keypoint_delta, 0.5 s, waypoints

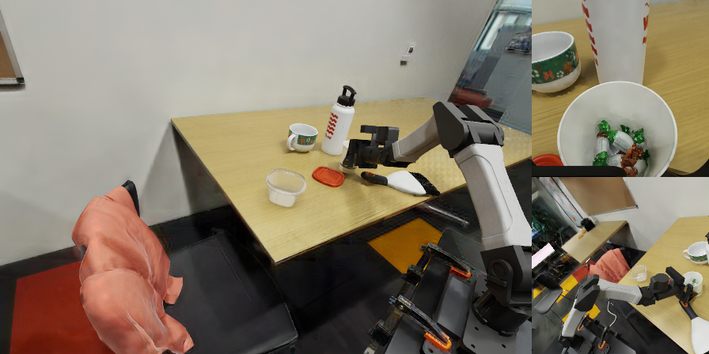R 402 494 910, -20 44 88, 98 5 20, 65. Camera 534, 7 55 83, 99 -14 0

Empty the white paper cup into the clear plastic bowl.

R438498516581500533573501473
